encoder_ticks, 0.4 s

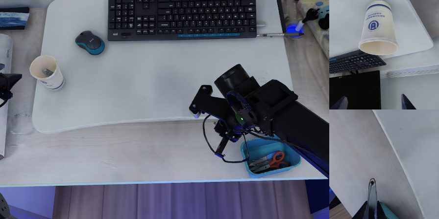R joints 35 93 78 -54 -3 -25, 302 -84 85, 21 22 -95, 86 -51 7, 9. L joints 32 99 97 -58 43 -128, 421 414 177, 62 -39 -68, 52 85 -2, 54. Camera 2 1 864, 41 7 -91, -1 -100 -8
2445,3105,2933,1429,2019,1764,9,2417,3179,3151,1391,2533,587,54

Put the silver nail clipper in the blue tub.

2343,3036,2862,1354,1959,1495,0,2417,3179,3150,1391,2533,587,56
